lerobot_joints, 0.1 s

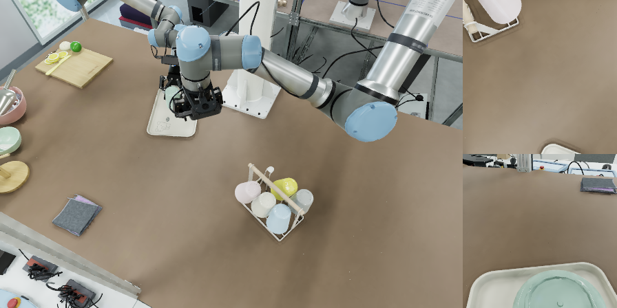R joints -11 -98 115 -55 28 79, 261 -273 97, 78 18 -60, 23 -97 0, 70. L joints -44 -153 -95 -63 -129 -103, 472 -1 340, -13 -12 -98, 70 -72 0, 88. Camera 977 342 1028, -50 -23 -83, -41 91 0
{"right_j1.pos": -11.0, "right_j2.pos": -98.4, "right_j3.pos": 115.1, "right_j4.pos": -54.8, "right_j5.pos": 28.5, "right_j6.pos": 79.3, "right_grip.pos": 79, "left_j1.pos": -43.8, "left_j2.pos": -152.6, "left_j3.pos": -95.0, "left_j4.pos": -62.5, "left_j5.pos": -128.7, "left_j6.pos": -102.6, "left_grip.pos": 100}

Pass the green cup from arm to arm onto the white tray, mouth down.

{"right_j1.pos": -11.0, "right_j2.pos": -98.2, "right_j3.pos": 114.4, "right_j4.pos": -54.3, "right_j5.pos": 28.5, "right_j6.pos": 79.2, "right_grip.pos": 33, "left_j1.pos": -43.8, "left_j2.pos": -152.6, "left_j3.pos": -95.0, "left_j4.pos": -62.5, "left_j5.pos": -128.7, "left_j6.pos": -102.6, "left_grip.pos": 100}
